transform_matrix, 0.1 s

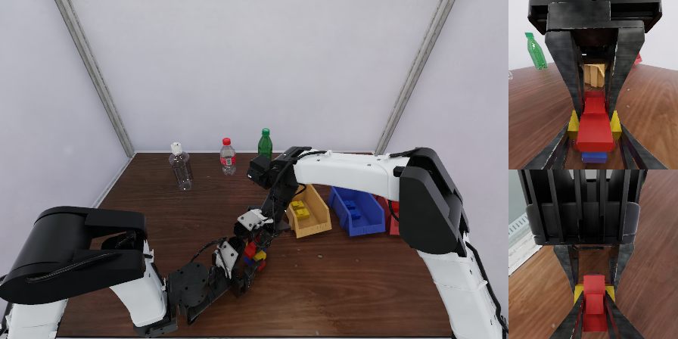R 217 3 79, -43 42 -80, 73 69 -2, 25. L 208 13 52, 68 -72 -14, -72 -69 1, 58. Camera -80 6 575, 77 0 -63, 0 -100 0
right matrix: -0.541 0.725 -0.426 0.217 0.591 0.688 0.421 0.003 0.598 -0.024 -0.801 0.079; gripper: 0.025
left matrix: 0.100 -0.724 0.682 0.208 -0.094 -0.689 -0.718 0.013 0.991 0.007 -0.137 0.052; gripper: 0.058

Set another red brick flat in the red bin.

right matrix: -0.544 0.725 -0.422 0.217 0.579 0.688 0.437 0.005 0.608 -0.007 -0.794 0.109; gripper: 0.000
left matrix: 0.104 -0.723 0.683 0.208 -0.105 -0.691 -0.715 0.013 0.989 0.002 -0.148 0.050; gripper: 0.017
